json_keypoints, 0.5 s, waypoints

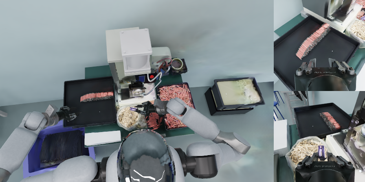R 353 3 117, 25 74 -62, 95 -32 0, 24. L 371 353 167, 39 -47 -79, -76 -65 0, 39. Camera -6 12 1288, 38 -3 -92, -11 -99 -2
{"right": {"points": [323.1, -86.3, 191.8, 332.1, 9.7, 116.9, 374.2, -4.7, 116.7]}, "left": {"points": [323.6, 409.2, 261.6, 348.6, 334.3, 166.6, 393.3, 372.4, 166.5]}}

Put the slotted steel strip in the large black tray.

{"right": {"points": [315.6, 125.0, 183.2, 344.3, 215.7, 109.4, 362.6, 207.7, 109.3]}, "left": {"points": [323.7, 409.3, 261.6, 348.0, 333.8, 166.6, 393.9, 372.9, 166.4]}}
